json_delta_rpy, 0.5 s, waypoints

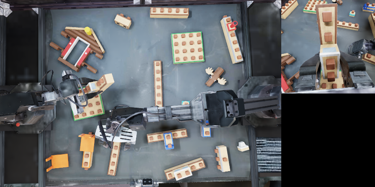R -167 127 11, -56 12 -82, 20 98 1, 64. L 69 173 114, 23 -84 -49, -96 -28 4, 31. Camera -8 15 856, 7 1 -100, -3 -100 -1

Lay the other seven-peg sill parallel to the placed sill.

{"right": {"position": {"x": -0.4, "y": -0.6, "z": -1.5}, "rotation": {"roll": 0.0, "pitch": 0.1, "yaw": -0.1}, "grip": 0.35}, "left": {"grip": 0.00}}
